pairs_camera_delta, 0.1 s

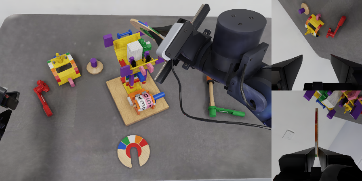R 40 -126 439, -66 -49 57, -54 84 11, 5. L -318 35 523, 1 -39 92, -55 77 33, 57. Camera 700, 2 -51 -86

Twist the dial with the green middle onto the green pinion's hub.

R: position x=+11 y=-24 z=+13 rotation rx=-6.0 ry=-2.1 rz=+9.1 grip=-5 | L: position x=-3 y=-2 z=-1 rotation rx=+0.9 ry=-1.0 rz=-0.1 grip=+1
